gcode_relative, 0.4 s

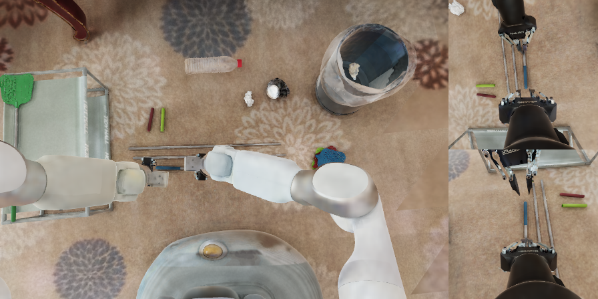R 391 67 15, 3 36 -93, 100 -6 1, 8. L 392 197 74, 18 -3 -98, -98 9 -18, 26. Camera 309 -32 1063, 14 -2 -99, -4 -100 1

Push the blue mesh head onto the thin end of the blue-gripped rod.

T1 G91 G1 X0.1 Y0.3 Z0.5 A-0.2 B0.0 C0.6 S20.1
T2 G91 G1 X0.0 Y0.3 Z0.2 A0.0 B0.0 C0.0 S26.6
